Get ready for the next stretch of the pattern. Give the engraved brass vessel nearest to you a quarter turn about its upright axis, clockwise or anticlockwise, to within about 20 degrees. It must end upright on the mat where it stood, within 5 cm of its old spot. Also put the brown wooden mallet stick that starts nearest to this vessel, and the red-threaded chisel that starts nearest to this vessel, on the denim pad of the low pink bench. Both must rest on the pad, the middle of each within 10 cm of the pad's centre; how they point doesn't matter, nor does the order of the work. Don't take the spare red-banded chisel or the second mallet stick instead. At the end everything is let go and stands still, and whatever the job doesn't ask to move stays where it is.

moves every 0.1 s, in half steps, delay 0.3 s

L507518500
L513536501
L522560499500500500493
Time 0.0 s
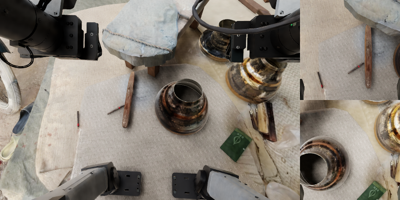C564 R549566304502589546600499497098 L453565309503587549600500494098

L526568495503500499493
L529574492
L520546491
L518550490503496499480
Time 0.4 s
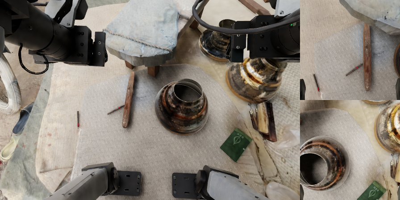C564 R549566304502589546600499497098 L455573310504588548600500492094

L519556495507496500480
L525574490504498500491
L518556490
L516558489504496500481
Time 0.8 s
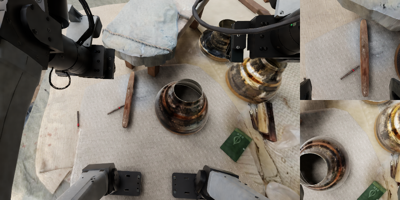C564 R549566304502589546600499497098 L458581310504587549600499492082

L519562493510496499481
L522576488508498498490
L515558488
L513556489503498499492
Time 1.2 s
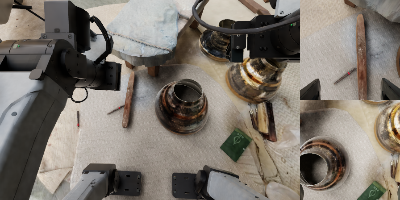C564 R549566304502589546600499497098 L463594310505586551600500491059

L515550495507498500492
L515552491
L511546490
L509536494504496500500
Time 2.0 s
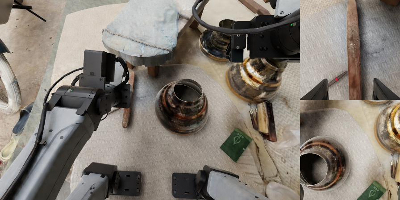C564 R549566304502589546600499497098 L468613307506584554600499490047

L505516496
L504516498
L504516498
L503512499
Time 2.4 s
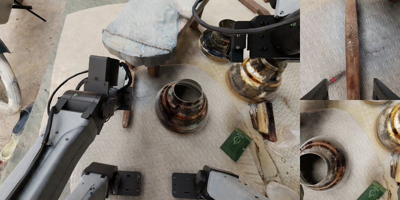C564 R549566304502589546600499497098 L469616307505584554600499491047

L501508498
L501504498
L501504498
hold
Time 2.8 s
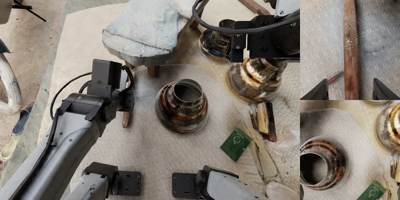C564 R549566304502589546600499497098 L470618307505584555600499491047

hold
hold
hold
hold
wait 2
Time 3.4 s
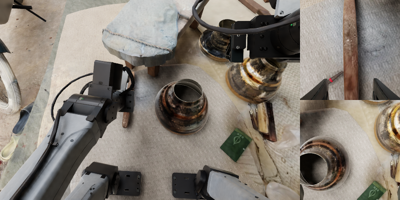C564 R549566304502589546600499497098 L470619307505584554600499492047

hold
hold
hold
L502516508
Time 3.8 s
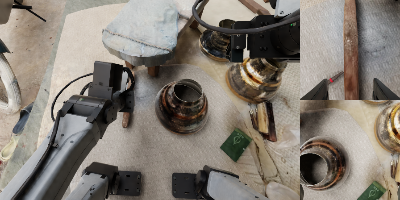C564 R549566304502589546600499497098 L470619307505583555600500492047

L502532515
L503558523
L503576523494500501500
L500562512492500502500
L498554508492500502500
L499544513
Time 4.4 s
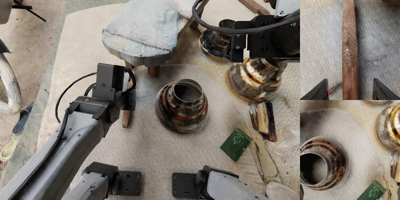C564 R549566304502589546600499497098 L470621310505581558600499492047

L499548513
L496546507492500502500
L495534504493498500500
L496528502
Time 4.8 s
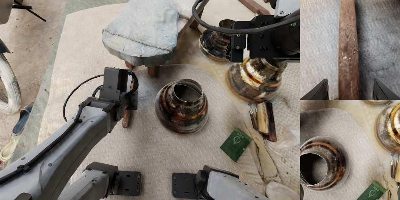C564 R549566304502589546600499497098 L471630314505581559600499492047

L498526503
L496528502
L496528502
L496528502
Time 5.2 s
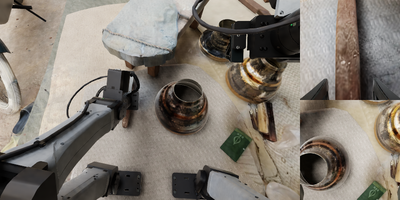C564 R549566304502589546600499497098 L471635316505582558600499492047

L496526502
L496522500494500501460
L497516498494500501460
L498512496494500501476
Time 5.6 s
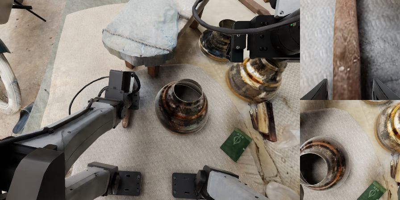C564 R549566304502589546600499497098 L472637317505582558600499492047

L498512496496500500477
L495512497496500500476
L495512497
L498512496
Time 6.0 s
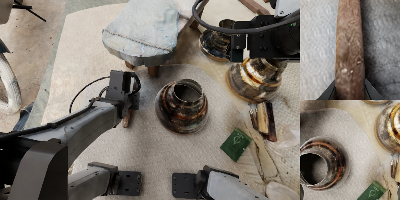C564 R549566304502589546600499497098 L471638318505582558600500492025

L498512496
L498512496
L498512496
L498512496
L498512496
L500512496
L498512496
L498512496
L498510496
L496510495
L496510495
L498494503
L499478509500500500490
L487446502503504499490
L474418493508508498490
L450396479514516497490
L437380476522524495490
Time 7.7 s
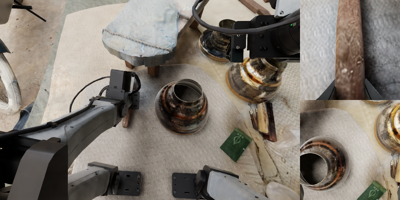C564 R549566304502589546600499497098 L471638317504583556600500492025

L435370472524532496490
L442364472525540497490
L454352479526548495490
L463342484530552497490
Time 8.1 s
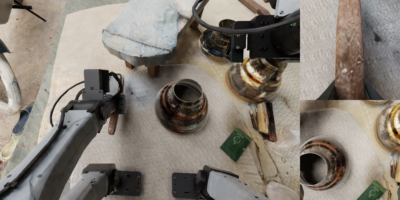C564 R549566304502589546600499497098 L459629307506585552600498493025

L486328501534556498490
L500322512536558499490
L524328533536556499490
L540334550534550498490
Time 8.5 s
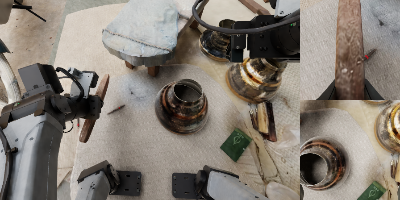C564 R549566304502589546600499497098 L448611299517584551598491483025

L564352565532544498490
L579366574525538497490
L582396569519528495490
L575418562514516492490
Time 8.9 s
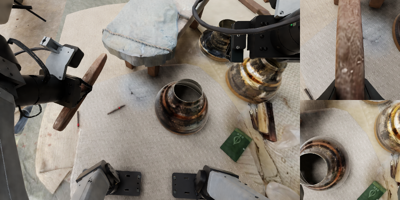C564 R549566304502589546600499497098 L449588302530579553591492460025

L568432558510510492490
L543444541509504494490
L541452544508502495490
L549456551508504498490
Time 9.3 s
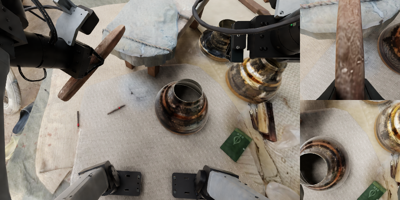C564 R549566304502589546600499497098 L461575314540575553583495444025

L559454564508506498490
L543460545507504497490
L540466546507502500490
L546466554509502501490
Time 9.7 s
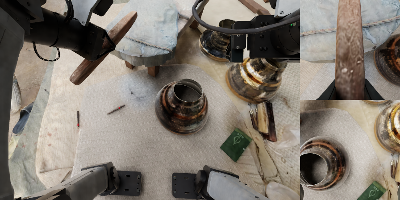C564 R549566304502589546600499497098 L468572321542574552581495442025

L558466566510506499490
L541472548508502498490
L538478549508502498490
L544476555507502500490
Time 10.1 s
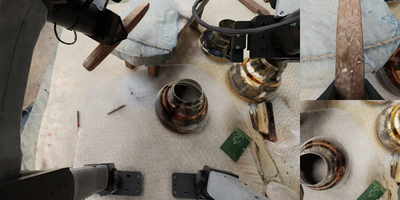C564 R549566304502589546600499497098 L476571331544574550579495438025

L554480568510506499490
L542482549508504498490
L537488546507502500490
L538486549510504499490
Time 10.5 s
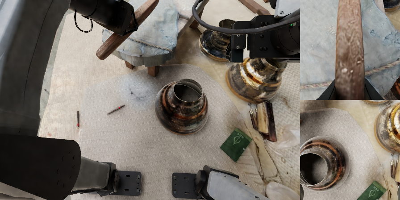C564 R549566304502589546600499497098 L483572341545575549577496436025

L541488556510504499490
L533490539507504500490
L525488532508502498490
L523482528511502497490
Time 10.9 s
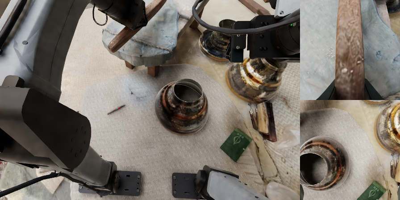C564 R549566304502589546600499497098 L489576349545575548576496435025

L522480525511504497490
L522482521508504498490
L519482519508504498490
L517478515509504496490
